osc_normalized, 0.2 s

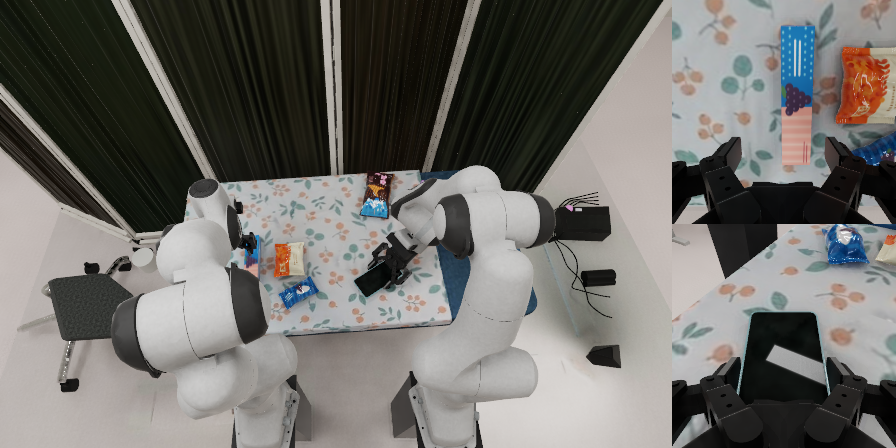R 358 -96 15, -41 65 -64, 84 54 0, 75. L 391 340 154, 0 0 -100, 4 -100 0, 74. Camera -175 24 1226, 52 1 -85, -2 -100 -2

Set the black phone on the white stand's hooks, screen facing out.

[-0.004, -0.075, 0.152, -0.060, -0.039, 0.010, 0.19, 0.000, 0.000, 0.000, 0.000, 0.000, 0.000, -0.75]
